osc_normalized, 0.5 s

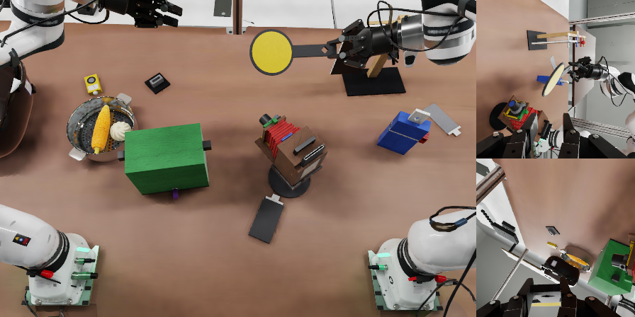R 549 -277 361, 18 86 -48, -86 -10 -50, 35. L 517 157 502, 1 -91 -42, 0 -42 91, 33. Camera -151 -7 1105, 42 0 -91, 2 -100 1

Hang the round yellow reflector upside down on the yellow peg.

[0.060, -0.370, -0.031, -0.230, -0.301, 0.051, 1.00, -0.004, 0.007, 0.003, 0.000, 0.000, 0.000, 0.25]
